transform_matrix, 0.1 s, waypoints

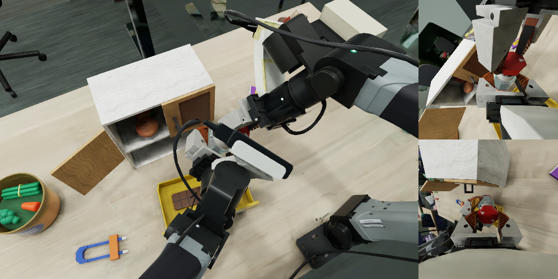R 275 -117 183, 28 49 -82, 7 -87 -49, 63. L 298 -79 127, 81 -44 -38, -58 -58 -57, 63. Camera 66 58 659, 41 -21 -89, -46 -89 0
right matrix: 0.957 0.068 0.284 0.275 -0.084 -0.868 0.490 -0.117 0.279 -0.493 -0.824 0.183; gripper: 0.063
left matrix: -0.031 -0.583 0.812 0.298 -0.689 -0.576 -0.440 -0.079 0.724 -0.573 -0.383 0.127; gripper: 0.063

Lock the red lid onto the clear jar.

right matrix: 0.956 0.075 0.283 0.274 -0.079 -0.865 0.496 -0.113 0.283 -0.496 -0.821 0.184; gripper: 0.048
left matrix: -0.023 -0.585 0.811 0.298 -0.688 -0.579 -0.437 -0.079 0.725 -0.568 -0.389 0.126; gripper: 0.047
